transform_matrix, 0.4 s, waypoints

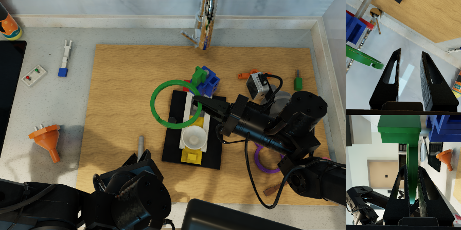R 410 69 217, 18 98 -1, 0 -1 -100, 10. L 288 154 192, 76 4 -65, -42 80 -43, 19. Camera 194 62 706, 34 10 -93, 27 -96 0
right matrix: 0.984 -0.004 0.180 0.410 -0.180 -0.008 0.984 0.069 -0.003 -1.000 -0.009 0.217; gripper: 0.010
left matrix: -0.503 -0.415 0.758 0.288 -0.600 0.799 0.040 0.154 -0.622 -0.435 -0.651 0.192; gripper: 0.019

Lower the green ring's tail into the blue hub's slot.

right matrix: 0.984 -0.006 0.179 0.411 -0.179 -0.013 0.984 0.069 -0.004 -1.000 -0.014 0.205; gripper: 0.000
left matrix: -0.503 -0.415 0.758 0.288 -0.599 0.800 0.040 0.154 -0.623 -0.434 -0.651 0.192; gripper: 0.020
